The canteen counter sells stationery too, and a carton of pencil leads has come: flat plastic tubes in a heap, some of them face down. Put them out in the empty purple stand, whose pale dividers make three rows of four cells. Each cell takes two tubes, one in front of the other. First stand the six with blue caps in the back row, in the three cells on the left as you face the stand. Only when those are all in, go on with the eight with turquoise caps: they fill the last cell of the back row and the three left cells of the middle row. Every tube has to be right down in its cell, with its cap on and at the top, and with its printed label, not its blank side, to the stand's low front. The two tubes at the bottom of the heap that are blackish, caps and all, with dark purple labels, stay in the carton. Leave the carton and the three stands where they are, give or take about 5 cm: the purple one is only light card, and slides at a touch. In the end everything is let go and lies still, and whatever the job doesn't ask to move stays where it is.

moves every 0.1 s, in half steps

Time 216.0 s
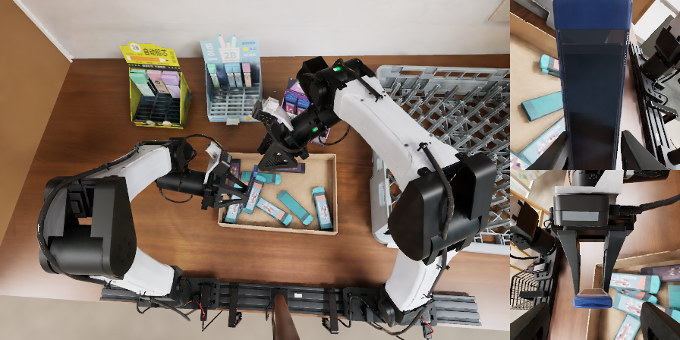C568 R491636308421551466498553585060 L484655295595528486503447415030

R494510501494500501500
R496506502
hold
hold
hold
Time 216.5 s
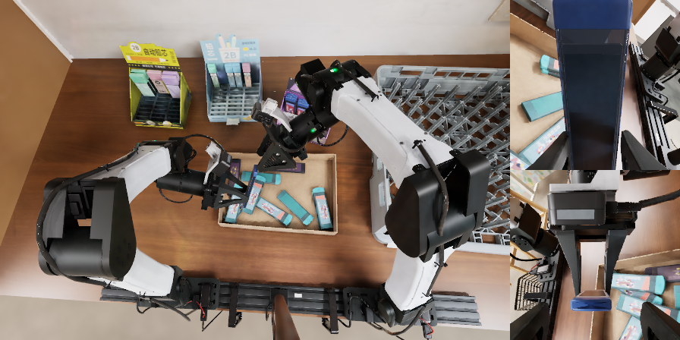C568 R491637307421550465498555583060 L484655295595528486503447415030

hold
R497508494
R493514487
R490522477500498498500
R492516475
R496506478504498500500
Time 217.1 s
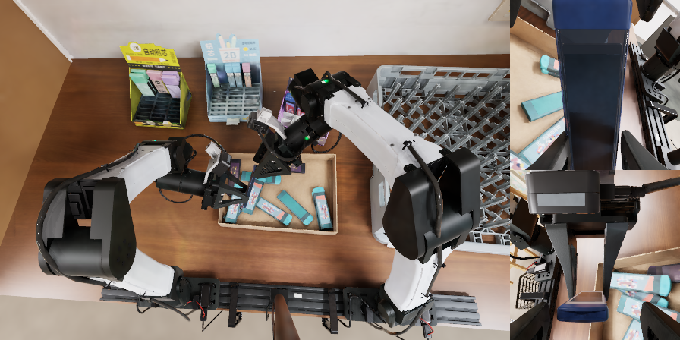C568 R488643305422550463497557582060 L484655295595528486503447415030

R498500482
R501494484506500501500
R501490484508500501500
R501488484508500501500
R501482486508500501500
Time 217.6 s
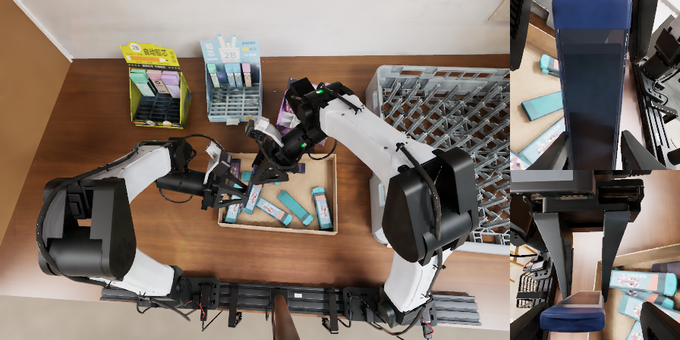C568 R487647303422550462497557582060 L484655295595528486503447415030

R503478490508500501500
R504476496510502503500
R506476497510502503500
R506476495510500503500
R506474495508500501500
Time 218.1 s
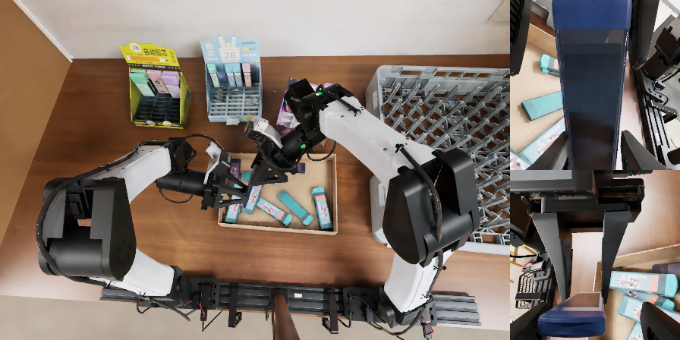C568 R487647303422550463497557582060 L484655295595528486503447415030

R506474495508500503500
R506474495510500503500
R506474495510500503500
R506478495508500501500
R504488498
hold
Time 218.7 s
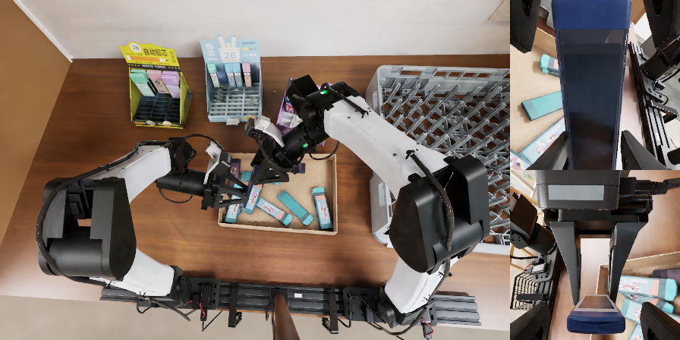C568 R487643302421550464496554584060 L484655295595528486503447415030

R504506500
R502506500
R502504500
hold
hold
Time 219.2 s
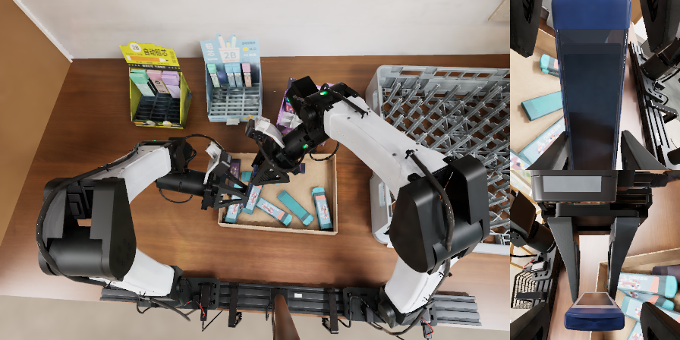C568 R488644302421551464497554584060 L484655295595528486503447415030

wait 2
R503490508500500504500
R505480516499502508500
R501482514501502506500
R499484512
R497486512
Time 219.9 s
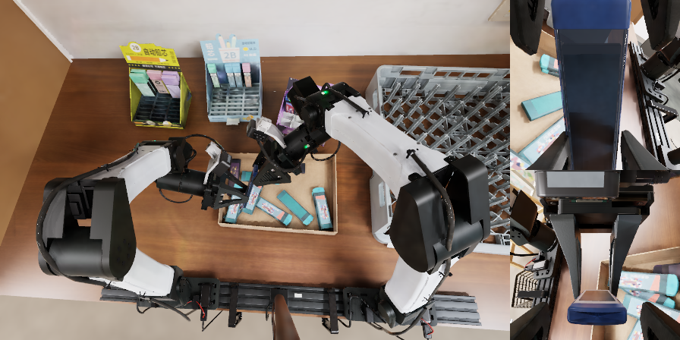C568 R488644302421550464496554584060 L484655295595528486503447415030

R497486510
R497486510
R497486510
R497486510
R497486510
R497486510
R497490508
R498496504
hold
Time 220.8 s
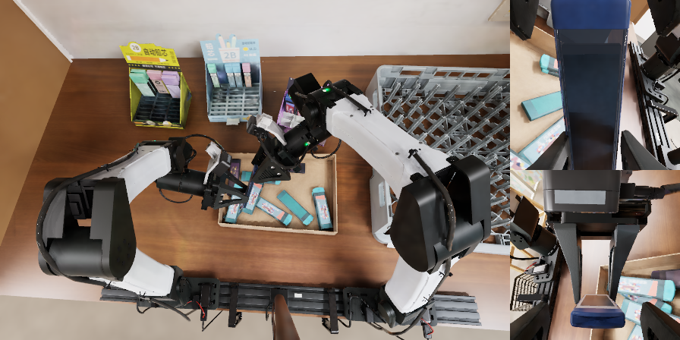C568 R488642303420549465495553584060 L484655295595528486503447415030

hold
hold
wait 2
R500502500500500498462
R500502500500500498462
R500502500500500498482
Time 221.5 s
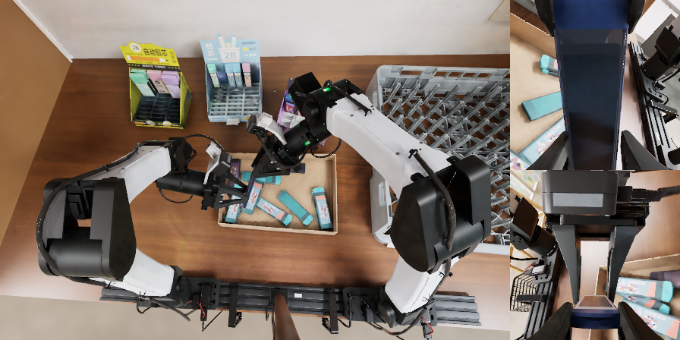C568 R488642303420549465495553585030 L484655295595528486503447415030

R500502500498500498492
R500502500498500498492
R498504500500500498492
R500504500
R500506500
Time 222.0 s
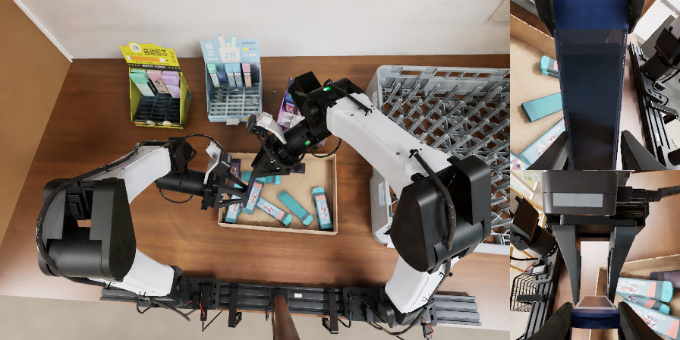C568 R488641303420549465495553585030 L484655295595528486503447415030

R500504500 L500502500498500502525
R500504500 L500502500500500502525
R500504500 L500502500500500502515
R500504500
hold
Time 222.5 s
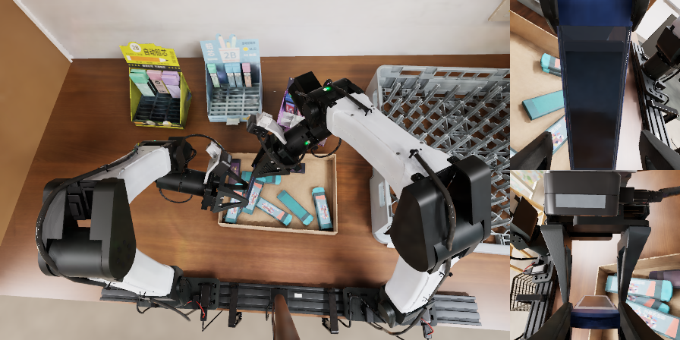C568 R488641303420549465496553585030 L484655295595529486504447416054

hold
R509496509 L494496501
R518488518502498502490 L486494503
R529480528506504501490 L478498506
R535474533508510499490 L473504512508504501500
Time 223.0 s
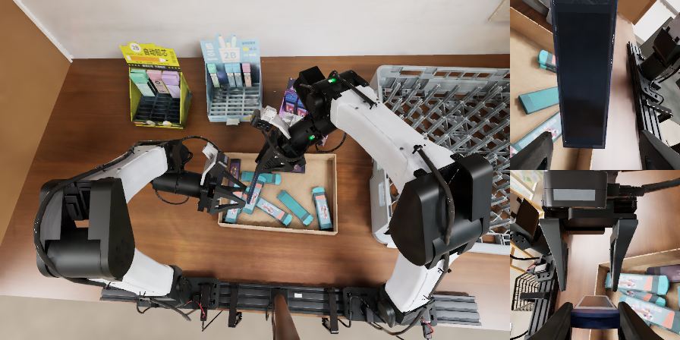C568 R491639306420550466498554584030 L482655294595529486505444417054

R536484525505524493490 L481510512507500507490
R532492519503536488490 L488514505505496512490
R533488507499544484490 L494510505501490516495
R534480503494550480490 L498506500494486519500
R533480507492552481490 L498504504490482521500
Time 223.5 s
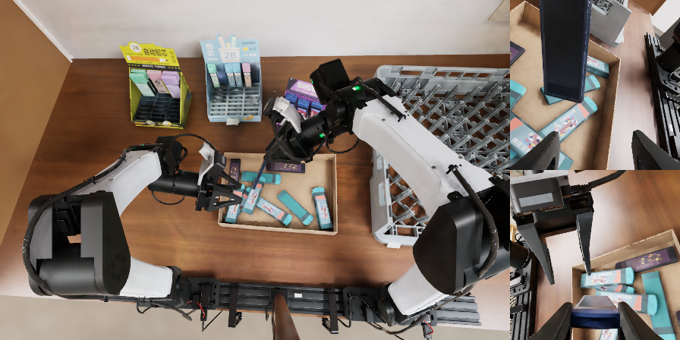C568 R496638312418556488520547586030 L480656296592538494513453413044

R533488509490554481490 L500506502484478524500
R535494513490556481490 L502508500480476524500
R535498515492556481490 L504510500480476524500
R538498517494556480490 L504516498478476524500
R538496519496558480490 L504520498478476526500
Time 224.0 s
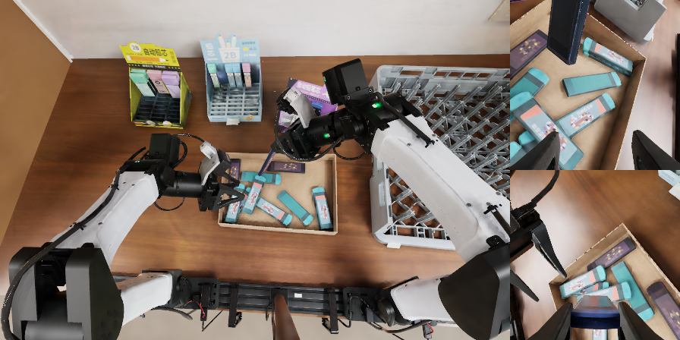C568 R501635317425565514552544573030 L480656298586551506532455417044

R538498517496558480490 L504522498480474528500
R536496517498556480490 L502524500484474528500
R536496517500556480490 L502524500485474530500
R538496521502556480490 L502526500485472530500
R538496521504558480490 L502526504487472529500
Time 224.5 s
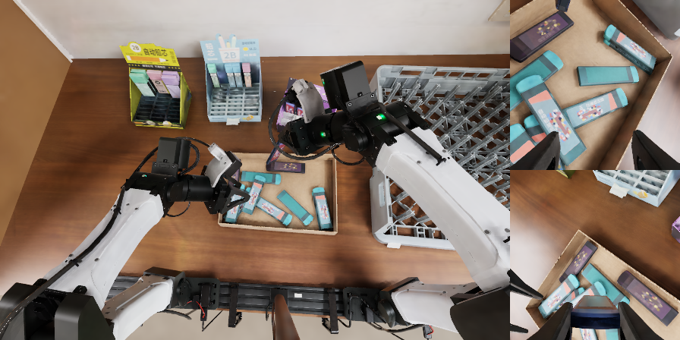C568 R506635322442574535578537551030 L482659298575564515550459424044

R540494522506558479490 L500526504489472529500
R542488524506558479490 L499528506491472531500
R545482526508560481490 L497526506491472531500
R545474528510560481490 L497526508493470531500
R541466532514560481490 L497524510495470531500
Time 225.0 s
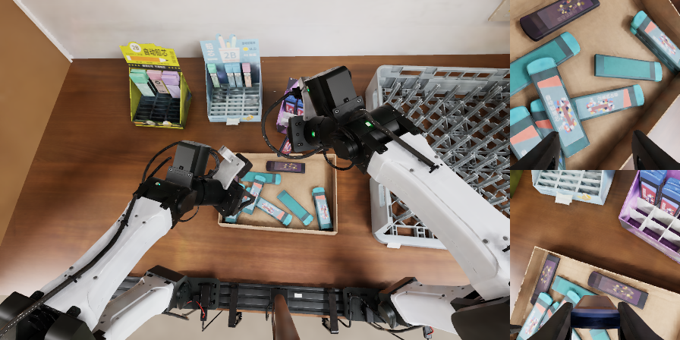C568 R511635325467580550594525523030 L483663297560577521567466434044

R541468536514560481490 L497520512497470530500
R542476538512560481490 L495518514499470532500
R544486538510560479490 L496514518499470532500
R543486536510560479490 L496510522501470532500
R541482534512560479490 L498508524501470530500
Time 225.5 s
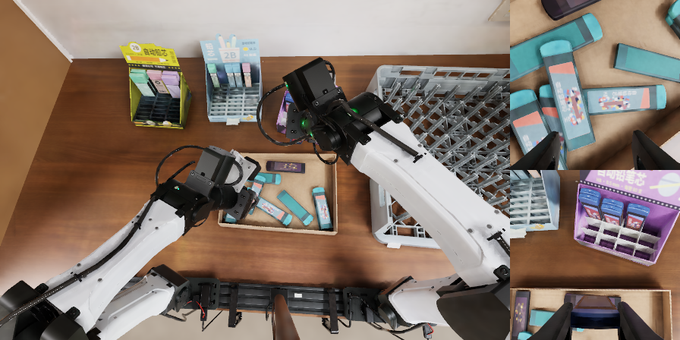C568 R517633330495582558599512491030 L484667297542587526580478445044

R539480535514560481490 L498506522501470530500
R537482537514554483490 L498506522501470532500
R535486537515546485490 L500504524503472530500
R529488528513532487490 L498500524504478524500
R524490524511520491490 L498498522506480518500
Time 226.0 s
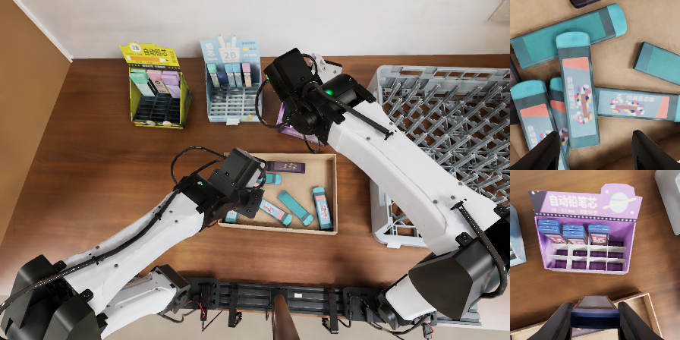C568 R522632335518579558594504466030 L485669297524593528589490456044

R520492522509512493490 L500496518505484516500
R518496522507508493490 L501498516503488514500
R516498525507506493490 L501498516503490514500
R518498526507506493490 L503498516503490514500
R520498526507506493490 L505496514503490514500
